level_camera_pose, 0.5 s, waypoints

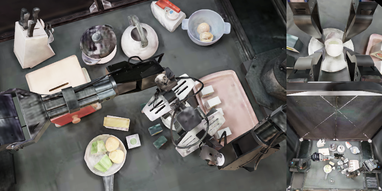R 99 686 121, -34 75 57, 76 -13 63, 35. L 79 680 141, 30 93 -20, 77 -12 63, 35. Camera 709, -2 97 26, 100 2 0
R525671280466575557576487563035 L520670285530593480577488563035

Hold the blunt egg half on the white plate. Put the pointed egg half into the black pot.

R525671281466575557576487563024 L518666287529594481577489562024
